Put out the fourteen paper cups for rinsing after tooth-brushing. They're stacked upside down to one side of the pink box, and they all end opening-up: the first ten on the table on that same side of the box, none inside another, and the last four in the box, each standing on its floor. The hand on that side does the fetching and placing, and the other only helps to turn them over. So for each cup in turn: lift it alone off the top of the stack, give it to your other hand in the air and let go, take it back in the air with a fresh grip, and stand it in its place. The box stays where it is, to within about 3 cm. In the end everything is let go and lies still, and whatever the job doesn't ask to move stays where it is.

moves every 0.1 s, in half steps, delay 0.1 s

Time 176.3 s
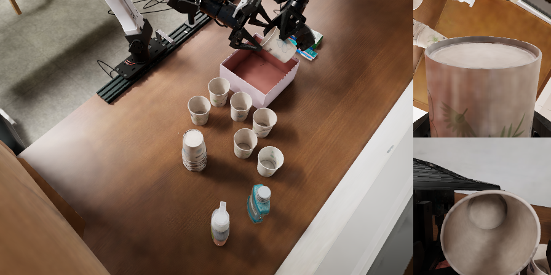C563 R541653408586525456456495410092 L548656401454503411542412476067

R510476488499502496500
R510480488
R510478488
R507486490
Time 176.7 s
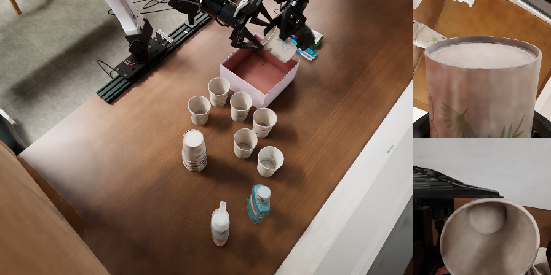C563 R542651407587523456455496411092 L548656401454503411541412476067

R503494494
hold
hold
hold
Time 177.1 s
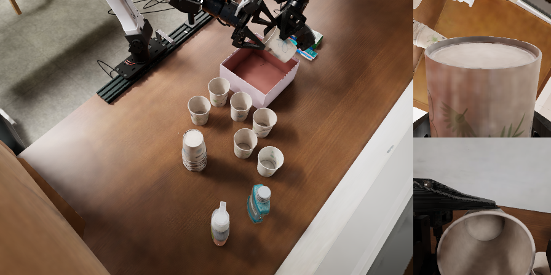C563 R543650406587523455455496411092 L548656401454503411541412476067

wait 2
R500500500500500500495
R500500500500500500495
R500500500500500500490
R500500500500500500490
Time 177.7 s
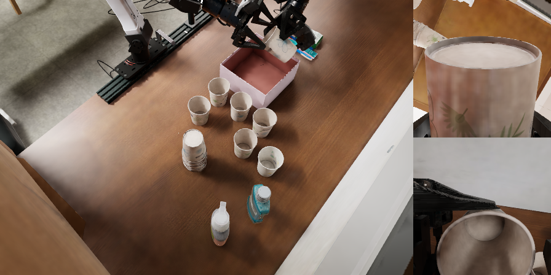C563 R543650406587523456455496411084 L548656401454503411541412476067

R500500500500500500490
R500500500500500500490
R500500500500500500490
R501500501500500500490
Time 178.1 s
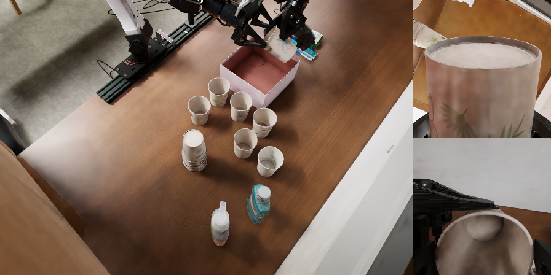C563 R542650406586523455455496411071 L548656401454503411542412476067

R501500501500500500490
R501500501500500500495
R501500501500500500495 L500498500500500500526
R501500501500500500495 L500500500500500500526
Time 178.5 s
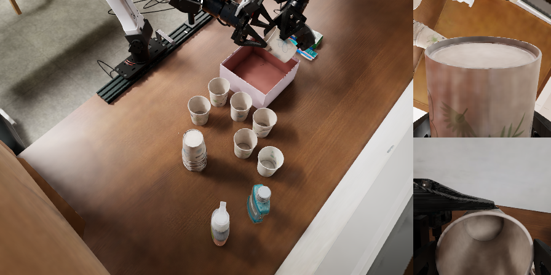C563 R543650406586523455455496411071 L548656401454503411542412476072

R487500474499500499505 L500498500499500499514
R472498447
R469498447
R460500452500496500500
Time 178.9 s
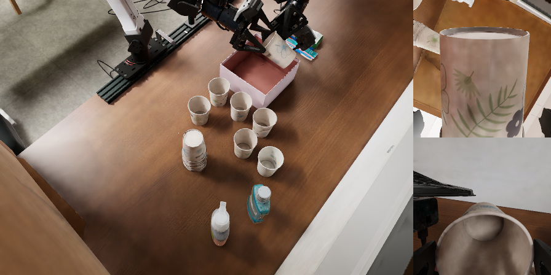C563 R540650398585523453452496412071 L548656401454503411541412476091

R454506455501494501500
R458512465503494503500
R448526489511498514500
R435538507521502527500
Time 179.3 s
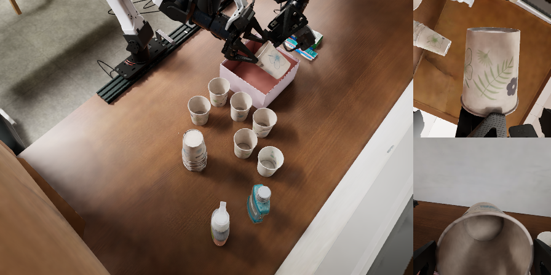C563 R534650390584528453452497412071 L548656401454503411541412476091

R422528508525508529500 L500500500478500460500
R421504504523512525500 L500500500458500418500
R425488499524516519500 L500500500441500385500
R425490499524518519500 L500500500431500367500
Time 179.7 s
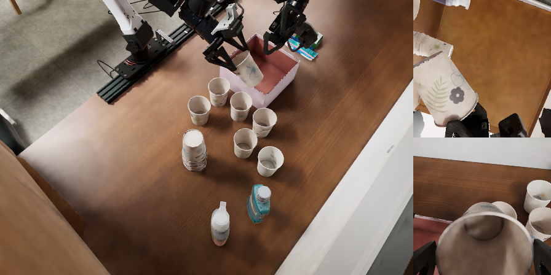C563 R519657392571555456448497414071 L549656401454503411515402489091

R425498499525518520500 L500500500427500359500
R425502499523518522500 L500500500426500355500
R426502498523518522500 L500500500423500352500
R428504500523518522500 L500500500423500352500
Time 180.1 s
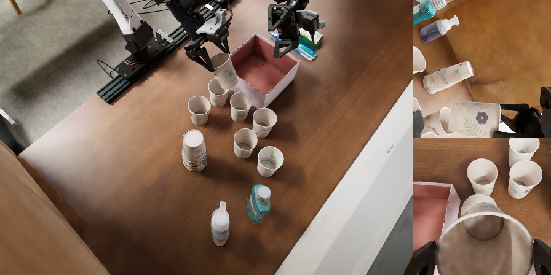C563 R505660393554574460441499419071 L549654401455502411449417524091

R426506501525518523500 L500500500423500352500
R426512501525518526500 L500502500425500351500
R429516501525518526500 L500502500445500392500
R431520500525516529500 L500502500466500433500
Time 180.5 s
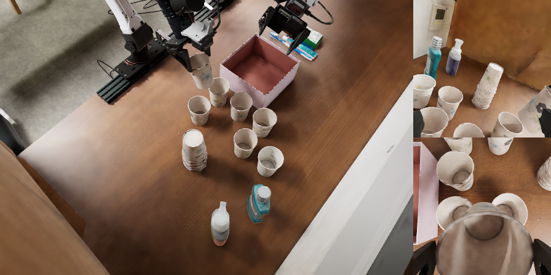C563 R493662393537587466434499425071 L549653401455501411414472543091

R436526500525514529500 L500502500482500467500
R442532500523514530500 L500502500491500484500
R453550500516508520500 L500502500496500493500
R463566496508506512500
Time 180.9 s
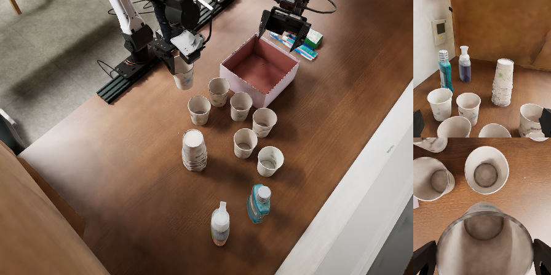C563 R482667393517596479427498432071 L549652401454501411411495545091

R470566503504502507500 L500504500
R477580511504500507500 L500504500
R486578508 L500504500
R484580509 L500504500
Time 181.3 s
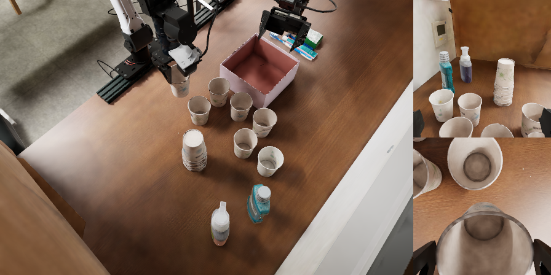C563 R481677392515597479426497432071 L549652401454501411411497545091

R483558511 L500504500
R484550509
R488548508 L500504500
R486550511 L500504500
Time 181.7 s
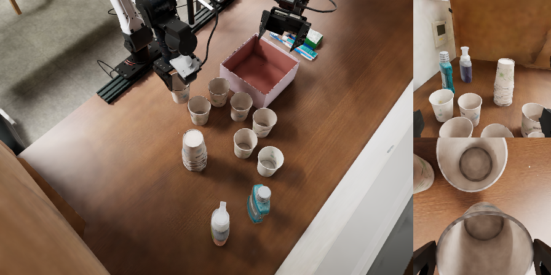C563 R480684392515597479426497432071 L549652401454501411411497545091

R486546511
R486540511
R486538511 L500504500
R486540511504500504500 L500504500
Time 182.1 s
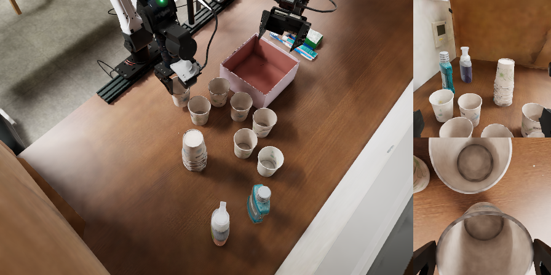C563 R480688393516597479426497432071 L549652401454501411411497545091

R486540511504500504500
R486540511504500504500 L500504500
R486534511504500504500
R486528511504500504500
